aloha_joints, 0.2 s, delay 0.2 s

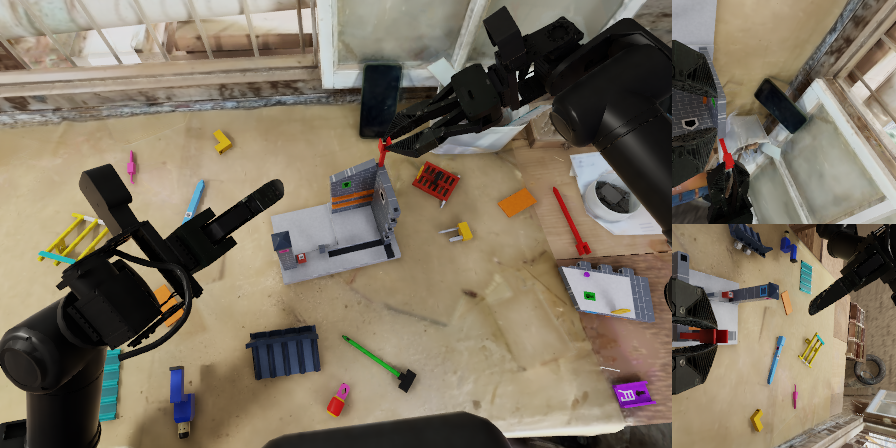R joints -76 -46 65 -75 -47 13 80, 520 -98 216, -15 86 -49, 98 18 1, 13. L joints -9 33 4 -140 132 35 66, 436 89 234, 70 -59 -41, -7 -62 78, 30. Camera 164 16 718, 40 -3 -91, -7 -100 0
[-0.157, 0.569, 0.070, -2.448, 2.302, 0.603, 1.146, 0.32, -1.334, -0.804, 1.139, -1.302, -0.817, 0.218, 1.394, 0.14]

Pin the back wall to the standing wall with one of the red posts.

[-0.157, 0.569, 0.070, -2.448, 2.302, 0.603, 1.146, 0.32, -1.293, -0.791, 1.155, -1.276, -0.795, 0.170, 1.381, 0.00]
